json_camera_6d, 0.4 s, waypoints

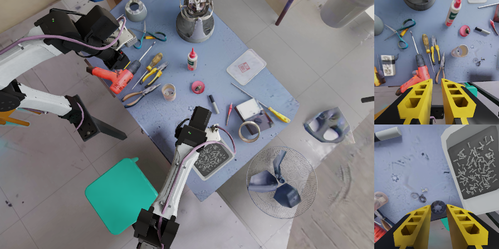R 22 61 809, 3 10 99, 27 96 -10, 27. L -223 -228 729, 33 1 94, 64 73 -23, 16. Camera 903, 0 -20 -98
{"right": {"position": [0.022, 0.061, 0.809], "rotation": [0.963, -0.268, -0.006, 0.266, 0.959, -0.101], "gripper": 0.027}, "left": {"position": [-0.223, -0.228, 0.729], "rotation": [0.691, -0.683, -0.237, 0.644, 0.730, -0.228], "gripper": 0.016}}

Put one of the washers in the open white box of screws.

{"right": {"position": [0.069, 0.118, 0.795], "rotation": [0.873, -0.488, 0.006, 0.485, 0.867, -0.116], "gripper": 0.022}, "left": {"position": [-0.223, -0.229, 0.729], "rotation": [0.691, -0.684, -0.235, 0.644, 0.730, -0.229], "gripper": 0.015}}
